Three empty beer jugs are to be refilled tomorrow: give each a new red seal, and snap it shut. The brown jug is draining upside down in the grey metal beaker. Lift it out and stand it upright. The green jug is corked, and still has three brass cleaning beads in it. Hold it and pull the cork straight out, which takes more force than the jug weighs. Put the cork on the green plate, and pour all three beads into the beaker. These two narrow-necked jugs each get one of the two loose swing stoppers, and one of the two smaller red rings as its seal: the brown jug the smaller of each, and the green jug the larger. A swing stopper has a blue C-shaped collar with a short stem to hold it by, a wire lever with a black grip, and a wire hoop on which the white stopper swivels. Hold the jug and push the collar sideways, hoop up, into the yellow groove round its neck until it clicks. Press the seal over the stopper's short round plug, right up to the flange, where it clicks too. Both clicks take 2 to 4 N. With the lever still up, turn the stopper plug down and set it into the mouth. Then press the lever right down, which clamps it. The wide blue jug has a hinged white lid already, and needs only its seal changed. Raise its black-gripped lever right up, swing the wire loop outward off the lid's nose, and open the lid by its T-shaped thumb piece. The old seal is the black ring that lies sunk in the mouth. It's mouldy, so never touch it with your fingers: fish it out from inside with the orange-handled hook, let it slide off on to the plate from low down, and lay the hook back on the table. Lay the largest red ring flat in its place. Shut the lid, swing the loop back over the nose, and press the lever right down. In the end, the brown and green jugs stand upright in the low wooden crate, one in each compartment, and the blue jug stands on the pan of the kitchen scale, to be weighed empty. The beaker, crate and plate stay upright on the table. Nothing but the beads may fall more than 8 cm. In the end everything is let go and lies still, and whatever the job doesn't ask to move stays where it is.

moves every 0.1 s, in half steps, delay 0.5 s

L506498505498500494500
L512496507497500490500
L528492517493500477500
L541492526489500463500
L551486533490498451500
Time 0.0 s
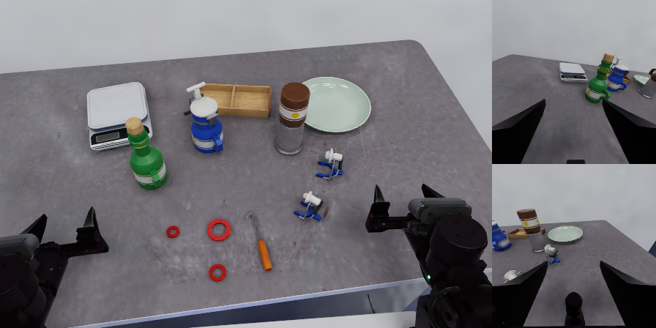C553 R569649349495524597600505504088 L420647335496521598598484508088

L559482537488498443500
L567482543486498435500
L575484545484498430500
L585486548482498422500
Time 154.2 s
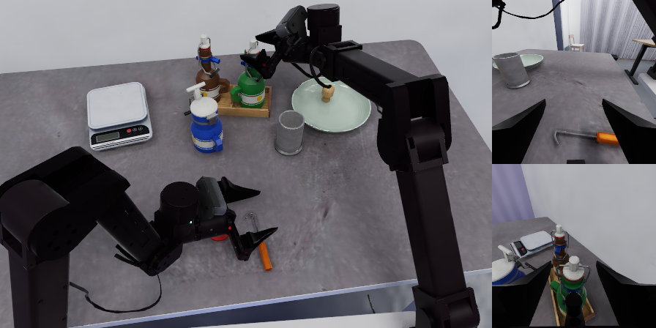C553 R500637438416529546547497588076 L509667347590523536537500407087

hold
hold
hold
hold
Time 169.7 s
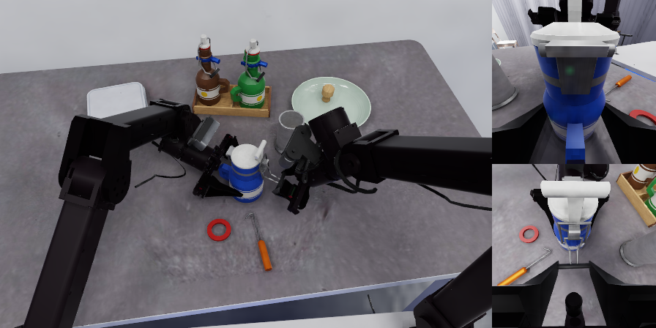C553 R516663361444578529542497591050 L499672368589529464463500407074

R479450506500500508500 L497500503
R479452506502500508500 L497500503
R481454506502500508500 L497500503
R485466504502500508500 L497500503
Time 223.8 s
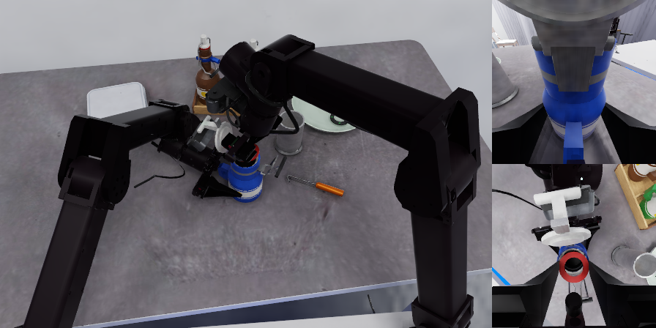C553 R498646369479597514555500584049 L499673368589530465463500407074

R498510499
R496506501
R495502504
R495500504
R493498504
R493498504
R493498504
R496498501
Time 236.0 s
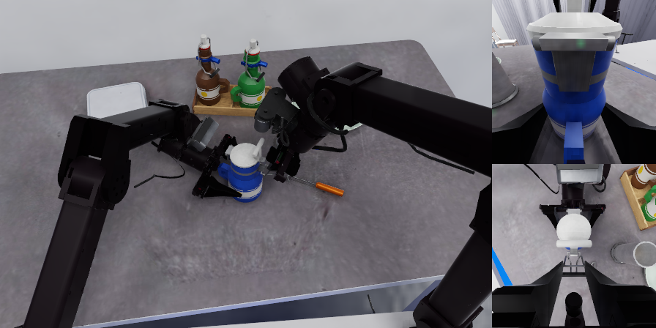C553 R511647363459590518540500592036 L499673368589530465463500407074

R490494507504500507500
R495492504503500503530
R495492504503500503530
R497494503501500502518
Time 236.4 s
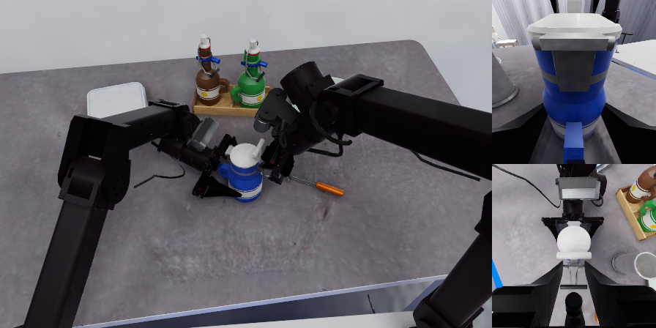C553 R506647365449583522540500592036 L499673368589530465463500407074

R498496501
R498496501
R498496501
hold
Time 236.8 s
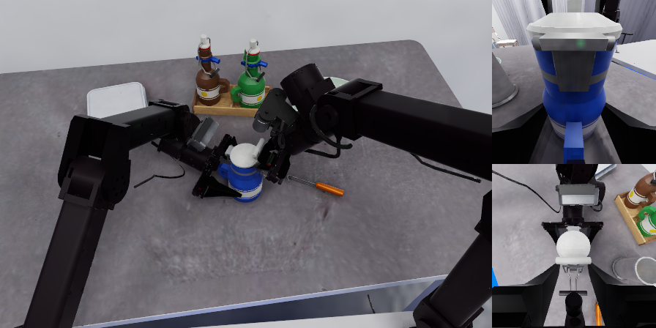C553 R505647365447582523540500592055 L499673368589530465463500407074

hold
hold
R507500496
R515500494501500502500
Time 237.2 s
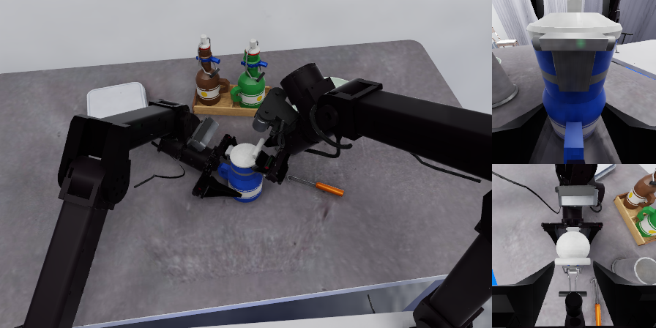C553 R505647366447581524540499592065 L499673368589530465463500407074

R528498488503500503500
R537498483504500505500
R541496482504498507500
R541496482506498507500
R535496484506498505500
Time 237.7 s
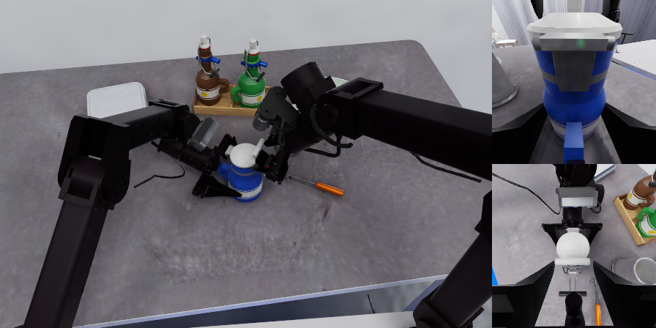C553 R506647365446581524540500591065 L499673368589530465463500407074

R528496488506498505500
R515498494
R505500496
hold
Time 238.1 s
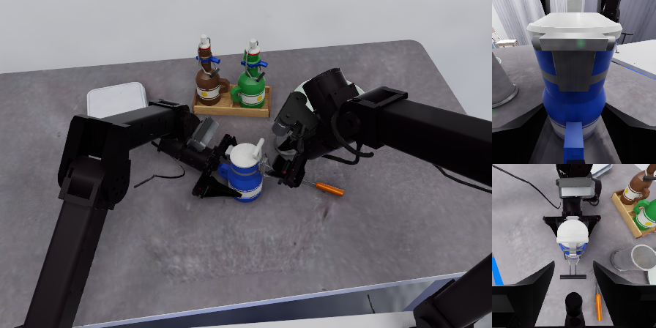C553 R514646362444579525541500591065 L499673368589530465463500407074

hold
R501504498
R503510495
R507522494
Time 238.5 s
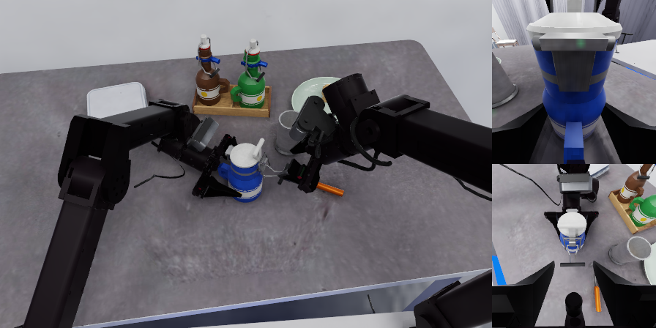C553 R518646360442577526541500591065 L499673368589530465463500407074

R509528493
R500526500
R489520505
R487516506
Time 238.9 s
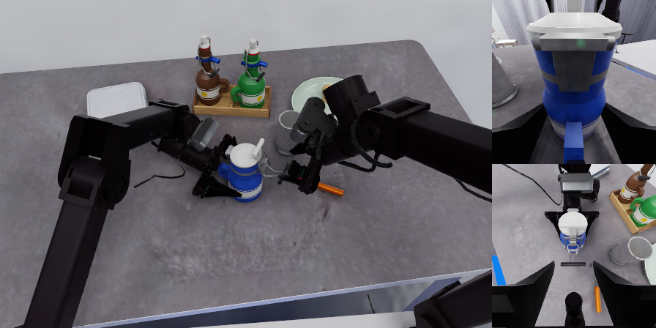C553 R518647360442577526541500591065 L499673368589530465463500407074

R491516505
R497508503500500500480
R498506501500500500480
R500504500500500500489
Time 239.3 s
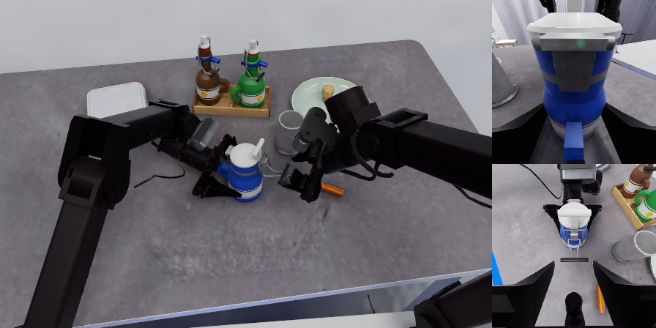C553 R518651360442577527541499591065 L499673368589530465463500407074

R499504498499500498495
R499504498500500500495
R499504498500500500495
R500512500499500498505
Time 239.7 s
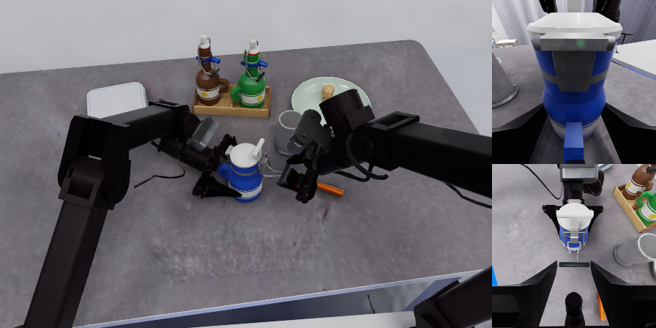C553 R517653360441577527540499592050 L499673368589530465463500407074

R501520498
R498534501
R496542501
R488542503
R483540507
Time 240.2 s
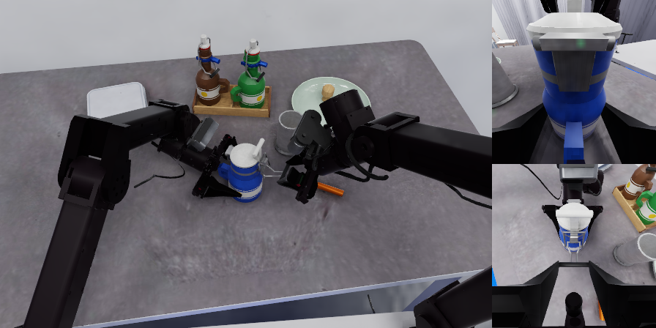C553 R517653360441576527540499591050 L499673368589530465463500407074

R478536510
R474530512
R472522512
R474516512
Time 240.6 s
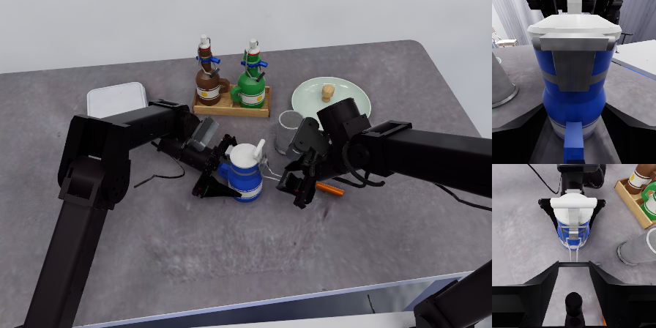C553 R516660360441577526541500591050 L498673368589530465463500407074

R481510507
R488510503 L507498496
R492510500 L509498495
R492510500 L509500495
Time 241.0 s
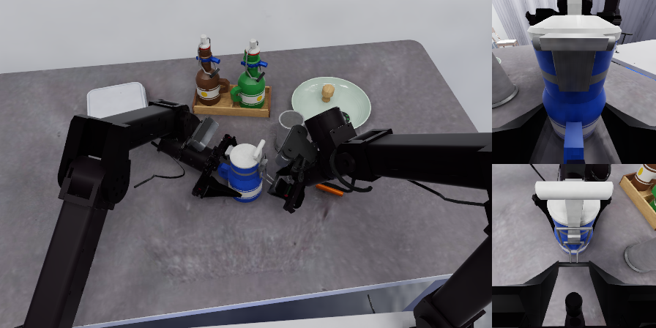C553 R512665362442577526541500591050 L498673368589530465463500407074

R492510500500500500516 L509500493
R492510500500500500516 L509498493
R498504499500500500510 L507500496
R501498504
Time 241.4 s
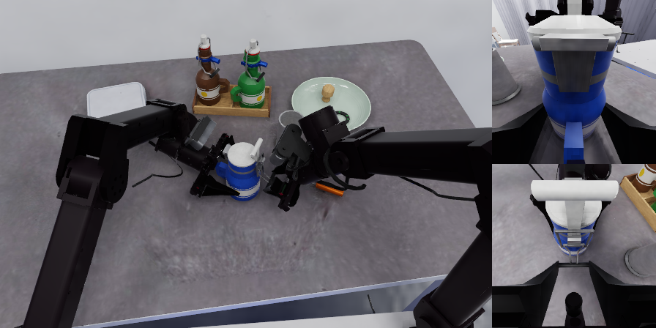C553 R511665363442577527541499591050 L497673369589530466464500407074

L493500506
L495500506
L495500506
L495500506
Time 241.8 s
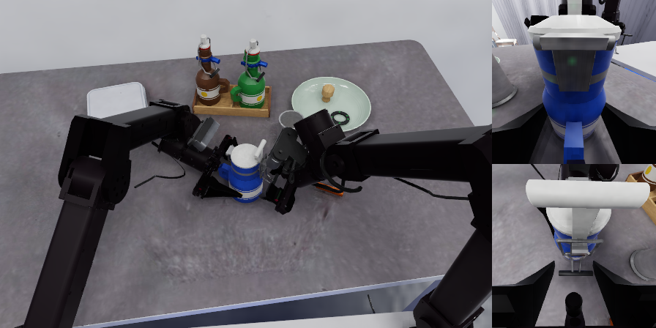C553 R509667363442577526540500592065 L499673367588530464462499407074

R506494498 L495500506
R510490497
R518480491
R527474486
R525476485
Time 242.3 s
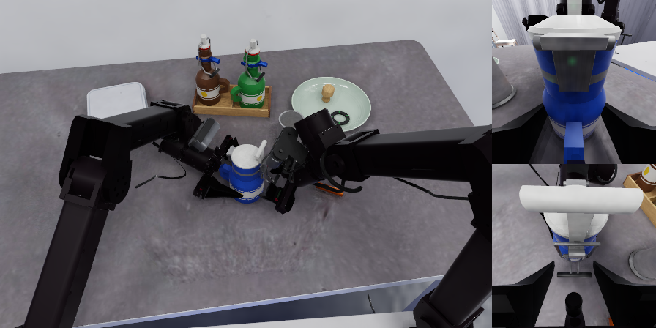C553 R509667363442577526540499592065 L499673368589530464463499407074

R518482484
R509490487
R502496491
R498500494
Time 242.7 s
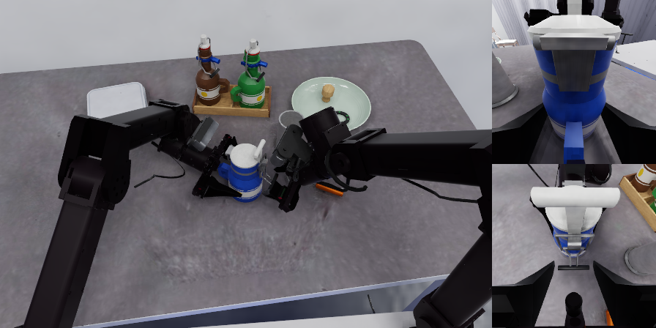C553 R513663363442577528542499591065 L499673368589530465463500407074

R498498494
R496498495
R496498495
R497498497
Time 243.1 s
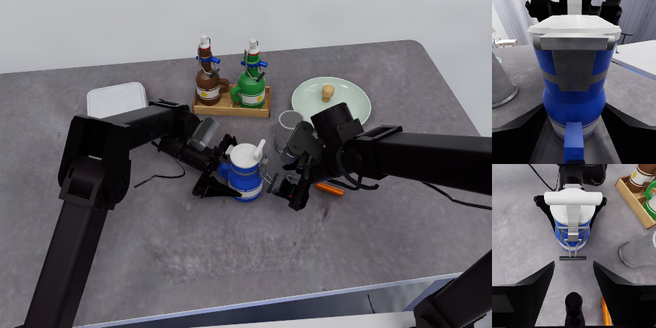C553 R515661361442577527542499591065 L499673368589530465463500407074

hold
hold
hold
R505500494
R509500489
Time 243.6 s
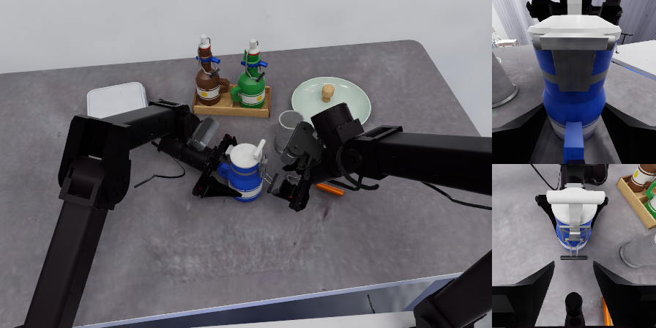C553 R515661361442577526541499591065 L499673368589530465463500407074

R522500475
R531502464
R530502466 L501494498
R524502474 L501488498
R513502486 L502466499
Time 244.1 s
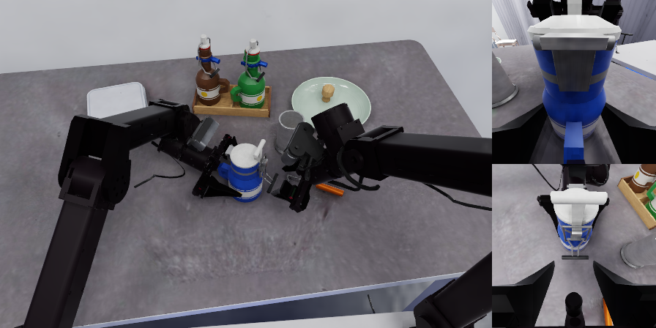C553 R516661360442577526540499592065 L499673368589530465463500407074

R505502494 L502446499
L504438501
L507438502500498492490
L506458500500498492490
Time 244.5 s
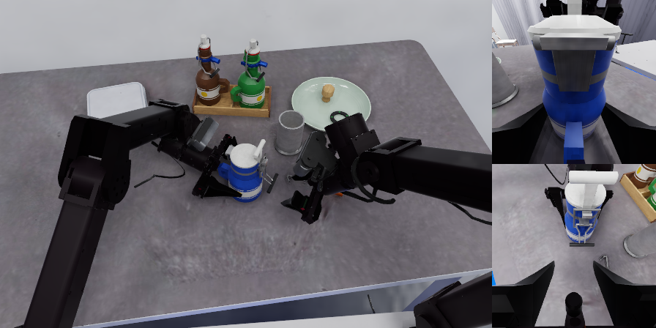C553 R521661354441577526540499592065 L498673368589530464463500407074

L508472500498498492490
L509478502499498490490
L509478502499500490490
L504476505499498490490
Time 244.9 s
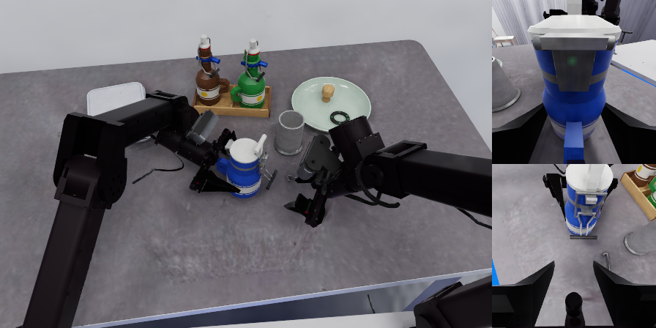C553 R521661353442577526540499592065 L498667368587533464462499407074

L496476509500494492490
L478472523500488492490
L463464538502482491490
L439452557502474491490
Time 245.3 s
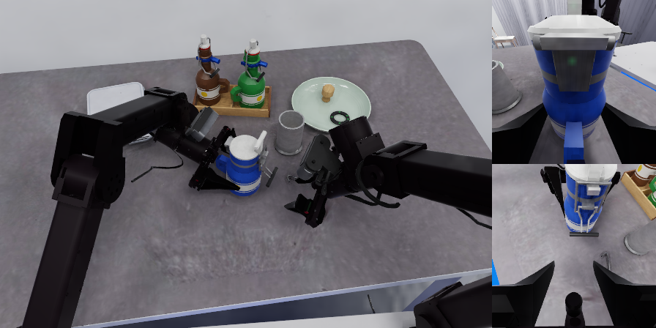C553 R521661353442577526540499592065 L498666368587533464462498407074

L424446568501468489490
L411442575501464489490
L408440578503462489490
L409442580503462489490
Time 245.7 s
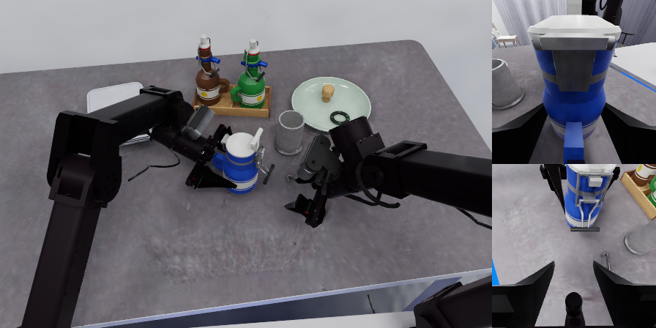C553 R521661353442577526540499592065 L493664371589533468467498406074

L409444580503464489490
L407452581505464488490
L405458582505462488490
L403468582507462490490
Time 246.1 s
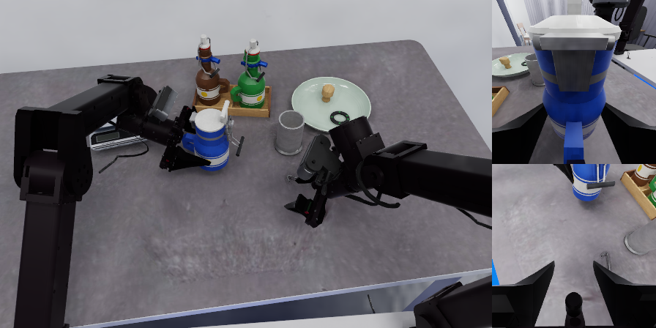C553 R521661353442577526540499592065 L476658384593534489489498401074

L403474584508464491490
L403484584508466491490
L402496585509466493490
L399506583509464495490
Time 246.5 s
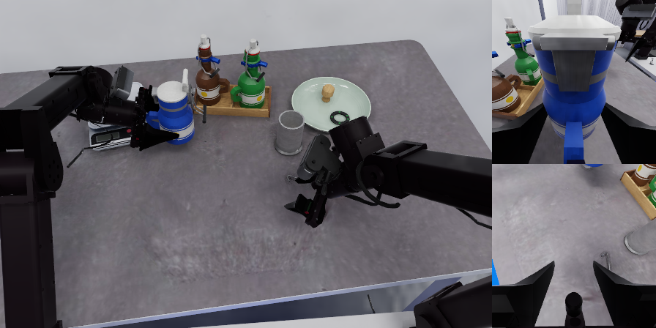C553 R521661353442577526540499592065 L459654396594534509511497401074

L398506586510464499490
L412498577513468501490
L426496567511474501490
L452490549511482501490
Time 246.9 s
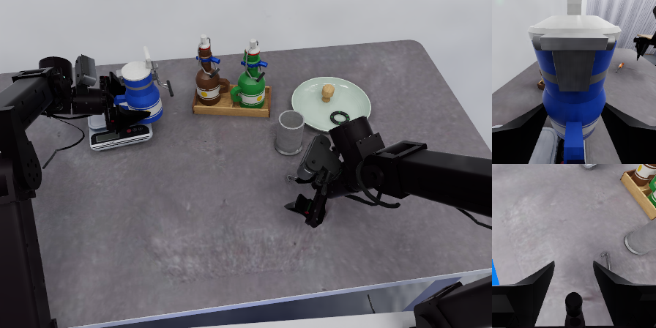C553 R521661353442577526540499592065 L437654412588531535538497407074

L467488537511488503490
L482482524513494502490
L490480517514498504490
L494480514514498504490
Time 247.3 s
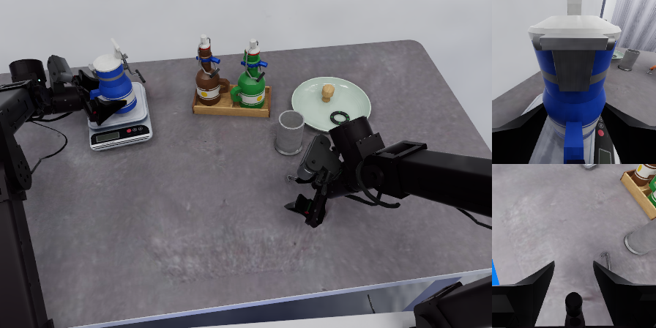C553 R521661353442577526540499592065 L420658425579530553557496418074

L496482514512500505490
L496482514512500505490
L495480512514500504490
L496486509511500503490
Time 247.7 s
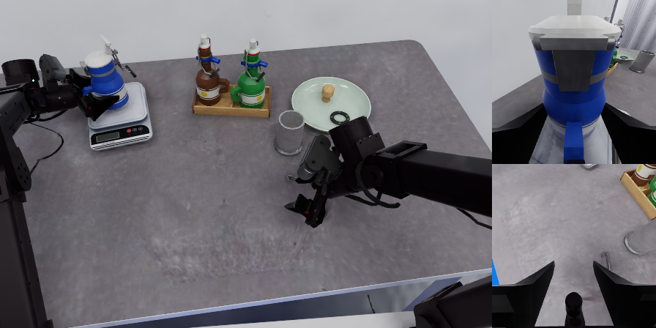C553 R521661353442577526540499592065 L416659427577530556561495421074

L497490505507500502490
L499492502
L499494502
L499494502
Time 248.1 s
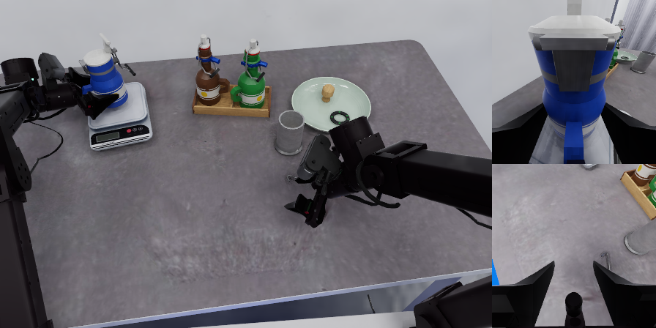C553 R521661353442577526540499592065 L416658429576529557561497421074

L498496501
L500498500
hold
L500504500
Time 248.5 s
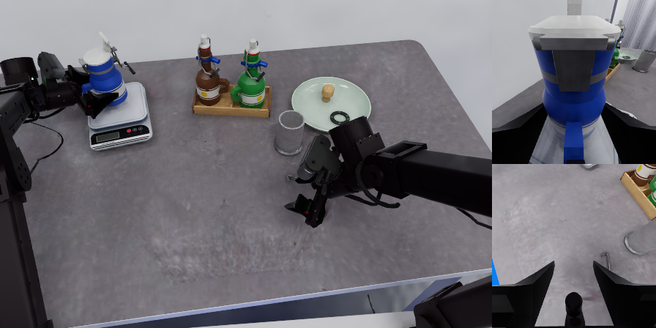C553 R521661353442577526540499592065 L415658429576529558561499421074

L501510502
L503522503496500501490
L503534503
L502542501
L504540501
L504530501
